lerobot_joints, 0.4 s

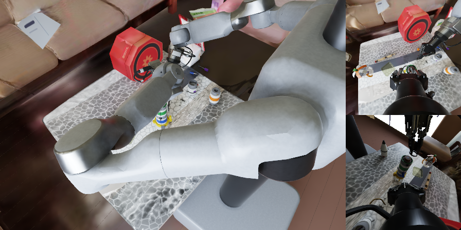R joints -2 58 -58 50 13 34 -58, 509 -93 135, -15 62 -77, 82 52 26, 3. L joints -9 -55 68 -108 -117 24 -57, 470 10 231, 43 -20 -88, -42 -91 1, 38. Camera 28 449 992, 36 -46 -82, -79 -62 0
{"right_j1.pos": -1.6, "right_j2.pos": 57.8, "right_j3.pos": -57.8, "right_j4.pos": 50.5, "right_j5.pos": 13.4, "right_j6.pos": 33.8, "right_j7.pos": -57.9, "right_grip.pos": 3, "left_j1.pos": -8.6, "left_j2.pos": -54.9, "left_j3.pos": 68.4, "left_j4.pos": -108.4, "left_j5.pos": -116.7, "left_j6.pos": 23.7, "left_j7.pos": -57.1, "left_grip.pos": 43}

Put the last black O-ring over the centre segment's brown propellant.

{"right_j1.pos": -1.6, "right_j2.pos": 57.8, "right_j3.pos": -57.8, "right_j4.pos": 50.5, "right_j5.pos": 13.4, "right_j6.pos": 33.8, "right_j7.pos": -57.9, "right_grip.pos": 2, "left_j1.pos": -9.5, "left_j2.pos": -59.5, "left_j3.pos": 69.8, "left_j4.pos": -107.8, "left_j5.pos": -119.5, "left_j6.pos": 21.5, "left_j7.pos": -60.7, "left_grip.pos": 0}
